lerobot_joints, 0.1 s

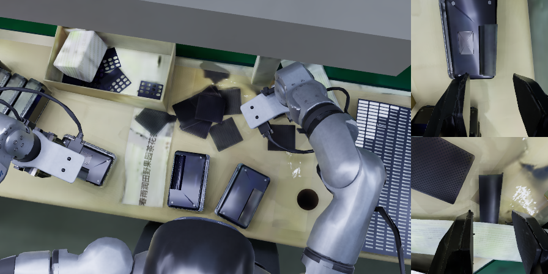R joints -109 -32 126 28 35 1 54, 345 -108 31, 6 -9 -99, 82 58 0, 34. L joints -81 121 -87 -11 -19 -20 -75, 159 294 95, -6 -16 -99, -97 24 2, 39. Camera 94 12 935, 18 3 -98, 16 -99 0
{"right_j1.pos": -109.4, "right_j2.pos": -32.4, "right_j3.pos": 125.8, "right_j4.pos": 27.7, "right_j5.pos": 34.7, "right_j6.pos": 1.2, "right_j7.pos": 53.5, "right_grip.pos": 42, "left_j1.pos": -81.3, "left_j2.pos": 120.9, "left_j3.pos": -87.0, "left_j4.pos": -11.1, "left_j5.pos": -19.0, "left_j6.pos": -19.9, "left_j7.pos": -75.1, "left_grip.pos": 49}

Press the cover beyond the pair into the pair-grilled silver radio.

{"right_j1.pos": -108.1, "right_j2.pos": -31.4, "right_j3.pos": 125.6, "right_j4.pos": 30.3, "right_j5.pos": 35.0, "right_j6.pos": 0.4, "right_j7.pos": 54.3, "right_grip.pos": 42, "left_j1.pos": -82.2, "left_j2.pos": 120.8, "left_j3.pos": -84.8, "left_j4.pos": -8.5, "left_j5.pos": -17.6, "left_j6.pos": -20.5, "left_j7.pos": -78.3, "left_grip.pos": 50}
